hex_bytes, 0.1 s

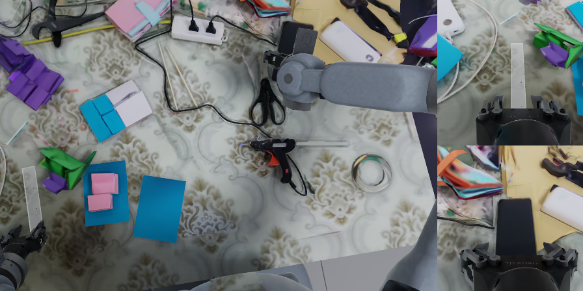R 184 1114 451, 10 87 49, 98 1 -21, 99. L -437 1121 43, -11 86 49, 98 0 21, 51. Camera 1149, 0 98 20, 100 0 0

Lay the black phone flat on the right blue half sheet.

7FF7F58468008008000608087F66D98008008007E6
